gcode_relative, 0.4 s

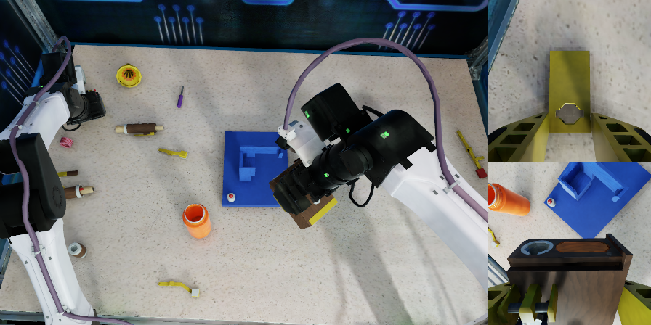R 289 -62 197, 10 32 -94, 68 -71 -17, 76. L 545 443 17, 46 16 -87, 34 -94 1, 36. Camera 34 34 826, 43 1 -90, 4 -100 1

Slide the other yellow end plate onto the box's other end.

T1 G91 G1 X0.0 Y0.0 Z0.0 A0.0 B0.0 C0.0 S35.0
T2 G91 G1 X-13.5 Y-40.4 Z14.7 A-5.3 B1.5 C-5.8 S0.0
